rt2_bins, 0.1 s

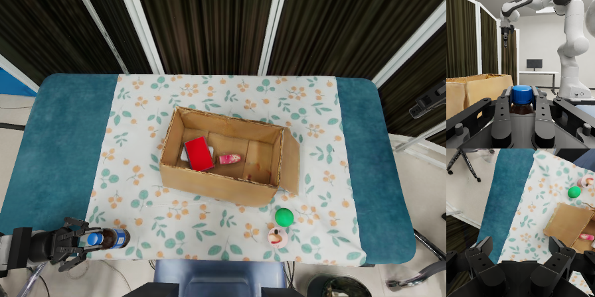R 521 -422 424, 0 0 -100, -35 94 0, 85. L 245 320 189, 16 -97 16, -99 -16 1, 29. Camera 256 -13 839, 36 2 -93, 4 -100 -1

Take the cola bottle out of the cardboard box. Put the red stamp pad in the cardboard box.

0 123 133 121 128 128 126 15 128 128 124 130 127 128 254
